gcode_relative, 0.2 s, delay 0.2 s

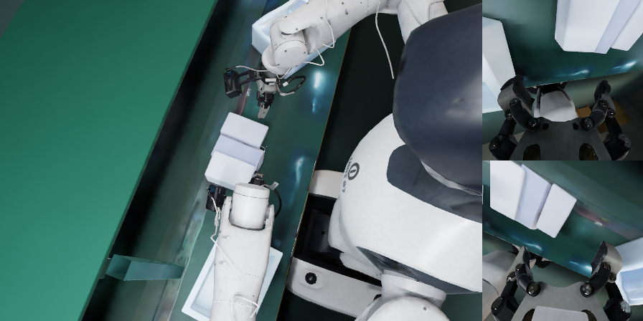R 376 -231 195, 21 22 -95, 44 -89 -10, 120. L 295 37 150, -1 -30 -96, 13 -95 29, 119. Camera 285 204 1091, 8 -26 -96, -95 -30 0

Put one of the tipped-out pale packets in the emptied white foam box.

T1 G91 G1 X4.4 Y-13.9 Z-2.0 A-1.8 B0.2 C-4.9 S119.8
T2 G91 G1 X-1.6 Y-12.8 Z-6.8 A3.3 B-2.7 C-2.1 S119.9
